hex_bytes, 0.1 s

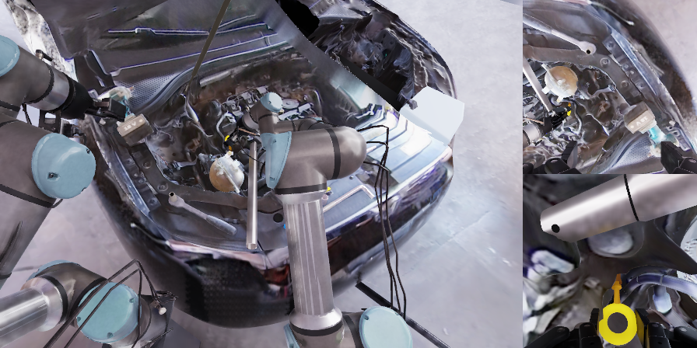R -116 963 837, -56 82 14, -40 -12 -91, 41. L -353 500 501, 3 86 50, -100 0 6, 88. Camera 925, 2 82 57, 100 -2 0

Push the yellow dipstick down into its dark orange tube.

7F98017FB800800800FD5800800800800800800000
